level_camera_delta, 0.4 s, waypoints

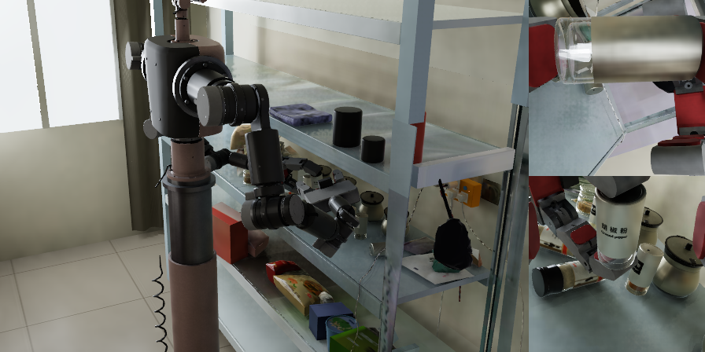R 176 707 1887, -11 12 99, 96 -25 14, 106. L 187 732 1934, 80 3 -60, -23 -90 -37, 67. Base. Camera 869, 0 34 94, 100 0 0

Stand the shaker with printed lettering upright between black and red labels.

R500501503500500500499 L500501500500500500447 B500500500
